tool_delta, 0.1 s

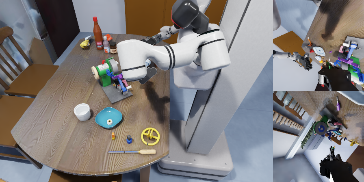R 25 576 951, -58 -11 -80, 63 56 -54, 11. L -18 596 814, -2 59 81, -77 51 -38, 9. Camera 807, -1 71 70, 100 1 0

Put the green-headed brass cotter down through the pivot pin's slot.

R500500500500500500499 L518514504479515501491
